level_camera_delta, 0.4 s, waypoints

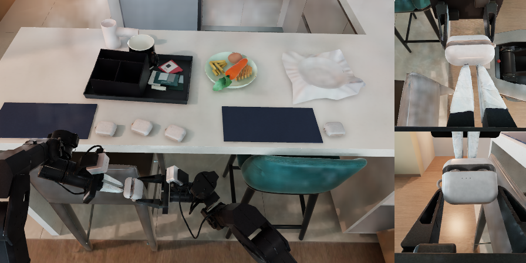R -140 752 371, -100 -9 -2, -2 0 100, 59. L -193 728 370, 83 56 1, 2 -1 -100, 8. Camera 751, 2 79 61, 100 -2 0

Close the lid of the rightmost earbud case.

R500496501501500500460 L511494500501501500499
